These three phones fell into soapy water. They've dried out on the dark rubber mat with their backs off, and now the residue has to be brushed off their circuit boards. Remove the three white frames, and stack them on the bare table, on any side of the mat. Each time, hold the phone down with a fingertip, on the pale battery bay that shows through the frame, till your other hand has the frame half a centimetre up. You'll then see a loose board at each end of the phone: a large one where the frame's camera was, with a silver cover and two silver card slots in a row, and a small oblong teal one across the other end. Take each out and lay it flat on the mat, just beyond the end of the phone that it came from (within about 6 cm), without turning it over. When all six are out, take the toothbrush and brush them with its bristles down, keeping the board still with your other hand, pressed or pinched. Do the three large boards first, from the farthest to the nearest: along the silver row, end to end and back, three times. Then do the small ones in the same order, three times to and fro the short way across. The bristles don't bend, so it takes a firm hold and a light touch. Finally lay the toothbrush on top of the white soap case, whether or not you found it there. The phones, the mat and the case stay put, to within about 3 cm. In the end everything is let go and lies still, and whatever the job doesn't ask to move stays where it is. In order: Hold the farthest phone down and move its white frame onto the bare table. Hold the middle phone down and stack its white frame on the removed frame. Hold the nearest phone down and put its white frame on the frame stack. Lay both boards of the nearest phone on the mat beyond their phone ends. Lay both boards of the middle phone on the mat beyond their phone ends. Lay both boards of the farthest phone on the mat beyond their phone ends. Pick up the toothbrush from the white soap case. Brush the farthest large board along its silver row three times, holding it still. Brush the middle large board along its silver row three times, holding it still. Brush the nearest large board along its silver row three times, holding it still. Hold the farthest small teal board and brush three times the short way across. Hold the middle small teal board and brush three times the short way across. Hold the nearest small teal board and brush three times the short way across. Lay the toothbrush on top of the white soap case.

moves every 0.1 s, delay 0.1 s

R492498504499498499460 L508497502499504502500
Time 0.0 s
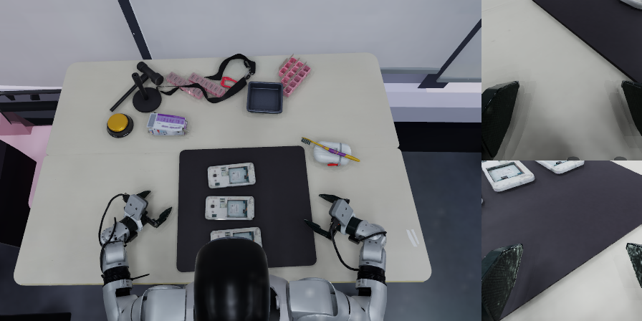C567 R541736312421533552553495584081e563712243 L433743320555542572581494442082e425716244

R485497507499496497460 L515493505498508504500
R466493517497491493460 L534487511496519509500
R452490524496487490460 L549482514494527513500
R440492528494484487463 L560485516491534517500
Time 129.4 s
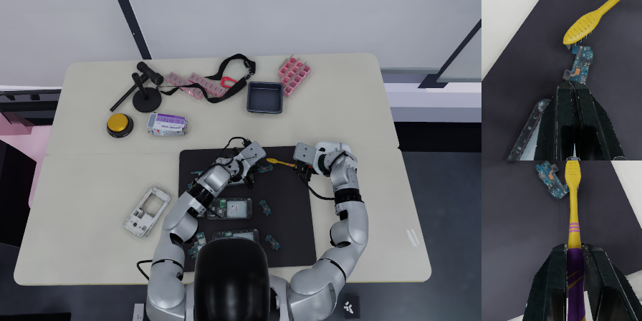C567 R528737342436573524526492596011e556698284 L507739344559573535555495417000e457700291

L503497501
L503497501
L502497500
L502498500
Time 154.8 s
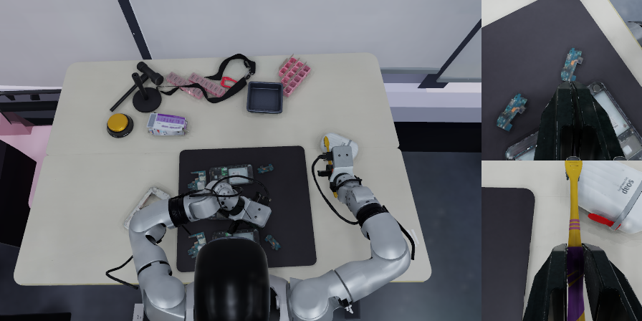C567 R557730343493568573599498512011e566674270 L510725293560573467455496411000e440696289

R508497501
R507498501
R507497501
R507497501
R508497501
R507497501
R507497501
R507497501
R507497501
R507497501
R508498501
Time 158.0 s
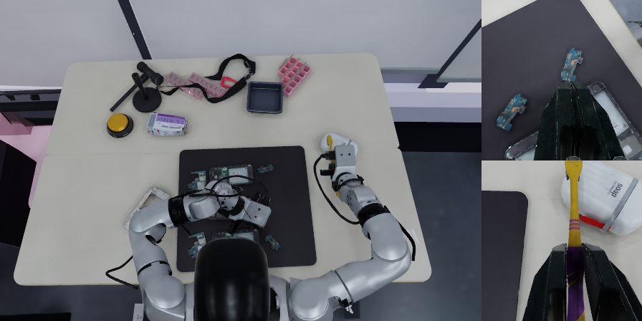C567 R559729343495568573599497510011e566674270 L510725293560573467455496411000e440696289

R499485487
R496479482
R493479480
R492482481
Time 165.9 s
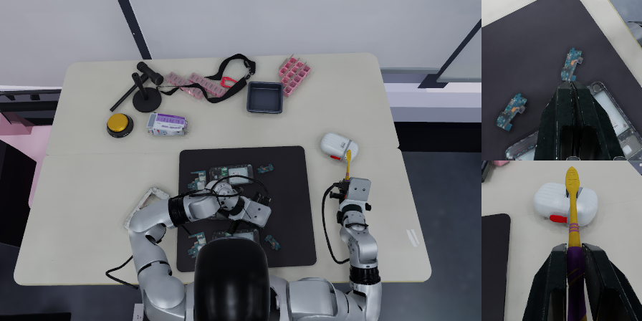C567 R567722331513540591599499487011e561713247 L510725293560573467455496411000e440696289

R496509539487511501490
R497507540487511501490
R499506540488511500490
R501507536488510499490
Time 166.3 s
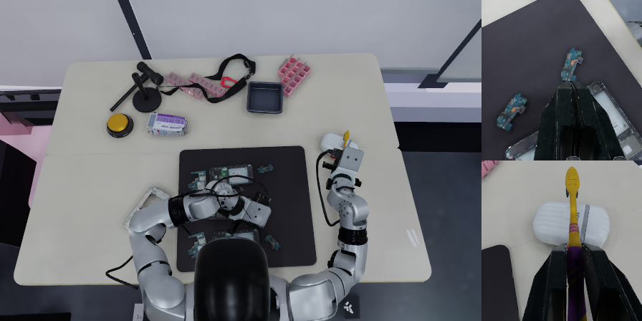C567 R565722347523551583596502472011e556712269 L510725293560573467455496411000e440696289

R504508531488509499490
R507507524490507499490
R509507519491504500490
R508506513493502499490
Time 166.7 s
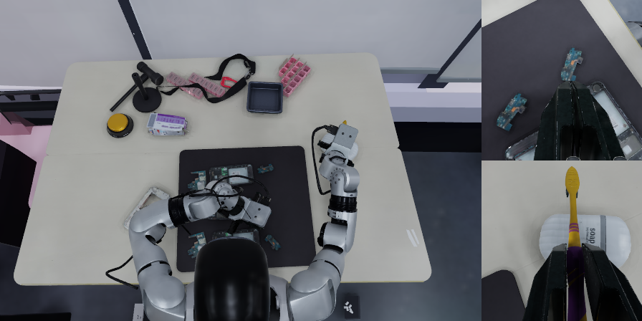C567 R565726358529563572593501462011e551705283 L510725293560573467455496411000e440696289

R508503510494501499490
R507497507497500497490
R506494505500500496490
R505491504502499496490
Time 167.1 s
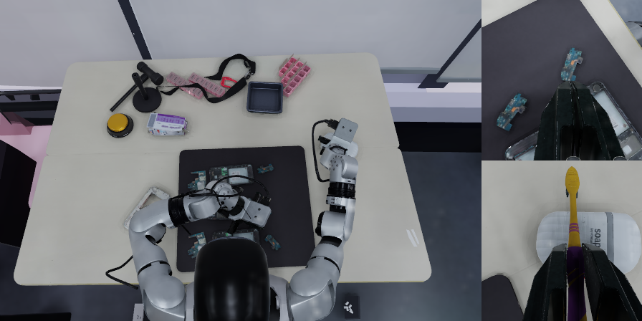C567 R566730360528569566592500461011e549699288 L510725293560573467455496411000e440696289

R505488505503499496490
R504489504502499496490
R504489504502499496490
R504488504502499496490
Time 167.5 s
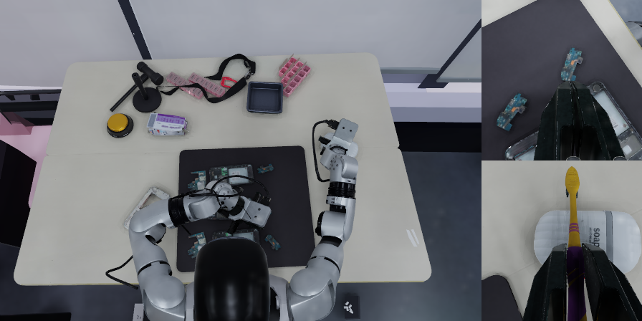C567 R566731360528570566592500460011e549699288 L510725293560573467455496411000e440696289

R504488504502499495490
R503487505503499495490
R503487505503499495490
R503487505503499496490
R503489504502499496490
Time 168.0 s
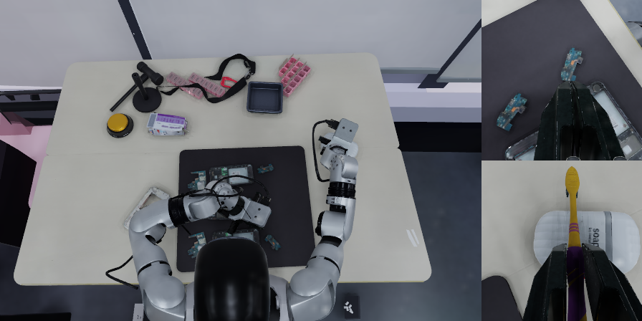C567 R566731360529569566592500460011e549699288 L510725293560573467455496411000e440696289

R503489505502499496490
R503489505502499496490
R503488505503499496490
R503487505503498496490
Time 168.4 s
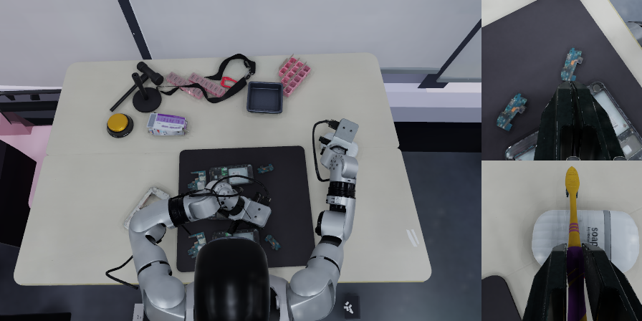C567 R567731360529570565592499460011e549699288 L510725293560573467455496411000e440696289

R502487505503498496490
R503488505503499496490
R503488504503499496490
R503489504503499496490
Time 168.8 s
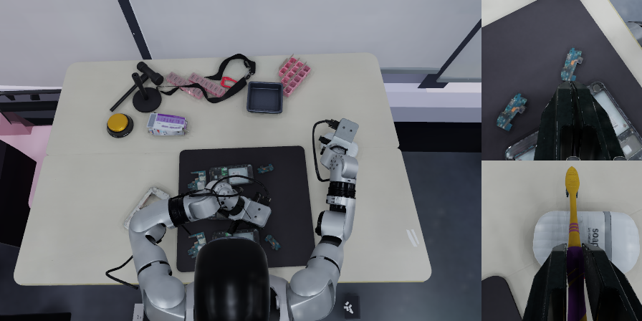C567 R566731360529570566592500460011e549699288 L510725293560573467455496411000e440696289

R502488505503499496490
R503488505502499496490
R502488505502499496490
R502488505503499496490
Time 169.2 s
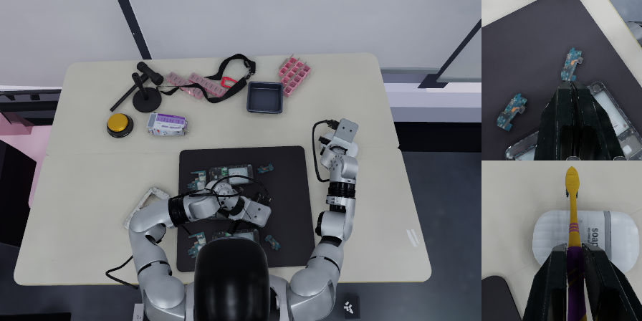C567 R566731360529570566592499460011e549699288 L510725293560573467455496411000e440696289

R503488505503498496490
R502488505503498496490
R503489505503499496490
R503489504502499496490
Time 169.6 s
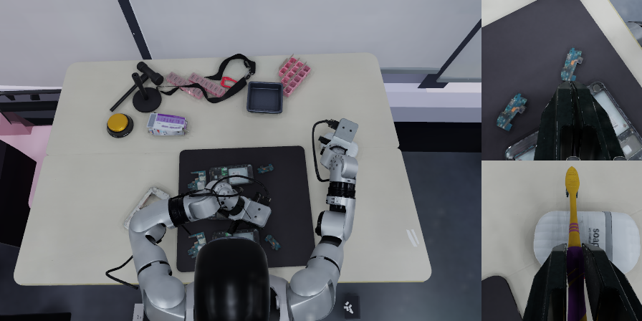C567 R566731361529569566592500460011e549699288 L510725293560573467455496411000e440696289

R503489504502499496490
R503489504502499496490
R503488504502499496490
R503488504502499496490
R503490504502498496490
R503491504502498497490
R504494503501498497490
R506497501499499497490
R506498501499499496490
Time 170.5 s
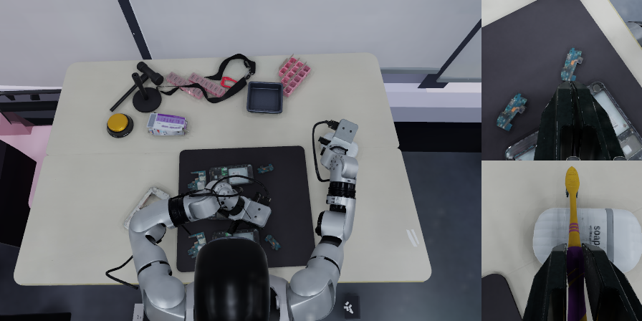C567 R566732360528571565592500461011e549699288 L510725293560573467455496411000e440696289

R506497503500499496490
R505496504502499496490
R505497504502499496490
R504495505503499496490
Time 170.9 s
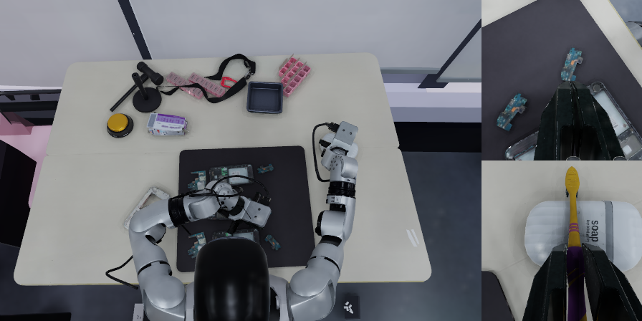C567 R567735359528572563592500460011e549699288 L510725293560573467455496411000e440696289

R503496504502498496490
R503495503501498496490
R502495503500498496490
R502495502500499496490
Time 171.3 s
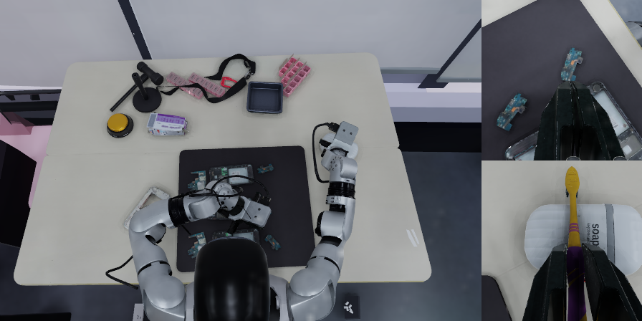C567 R567735360528571565592500460011e549699288 L510725293560573467455496411000e440696289

R503495502500499496490
R502495502500498496490
R502495501500498496490
R502495501500498496490
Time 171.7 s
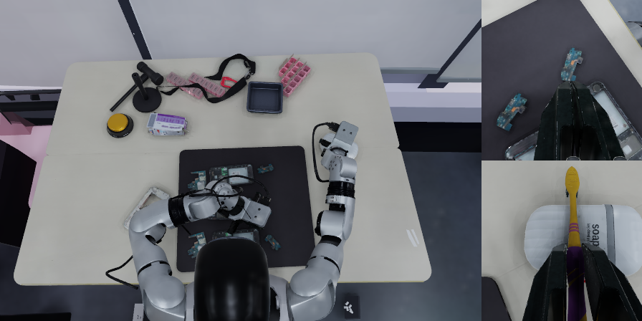C567 R567735360528571564592500460011e548699288 L510725293560573467455496411000e440696289

R502495501500498497490
R502494501500498497490
R502495501500498497490
R502495501500498496490
R503494501500498496490
R502494501500498496490
R501494500500498497490
R500495499500499497490
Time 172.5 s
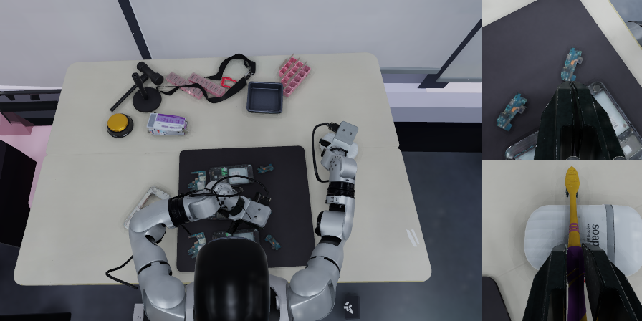C567 R567735360528571565592500460011e549699288 L510725293560573467455496411000e440696289

R498495497500499497490
R496495494500499497490
R493495492500498497490
R491495492501497497490
